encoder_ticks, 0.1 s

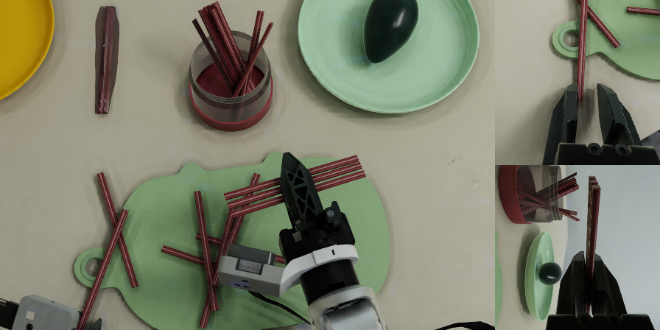R joints -27 -44 80 -35 -44 70 -12, 304 -47 105, 96 29 -1, 1 1 100, 3. L joints -32 91 -108 -43 -56 -23 40, 175 151 16, 72 -27 -64, -33 -94 3, 18. Camera 26 -20 833, 36 2 -93, 0 -100 -2
1736,1546,2960,1650,1543,2847,1907,3,1684,3078,819,1556,1407,1792,2500,18

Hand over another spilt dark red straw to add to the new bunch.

1736,1546,2960,1650,1543,2847,1907,0,1679,3073,824,1572,1402,1794,2503,16
